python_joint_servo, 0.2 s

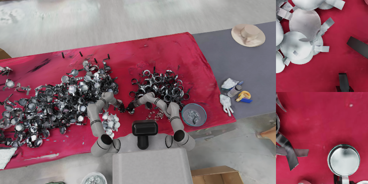R joints 69 113 -121 -41 -94 -55 303, 385 103 70, 4 58 -81, -100 8 0, 22. L joints -61 -89 147 42 70 60 82, 390 141 30, -2 -34 -94, 100 -8 1, 17. Camera -170 31 1421, 47 -2 -88, -6 -100 -1
right.servo_j([1.198, 1.971, -2.109, -0.714, -1.648, -0.962, 5.286])
right.gripper.move(0.022)
left.servo_j([-1.059, -1.546, 2.560, 0.732, 1.215, 1.053, 1.428])
left.gripper.move(0.017)

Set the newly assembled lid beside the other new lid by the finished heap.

right.servo_j([1.188, 1.965, -2.113, -0.730, -1.650, -0.963, 5.289])
left.servo_j([-1.059, -1.546, 2.561, 0.734, 1.214, 1.052, 1.427])
left.gripper.move(0.000)
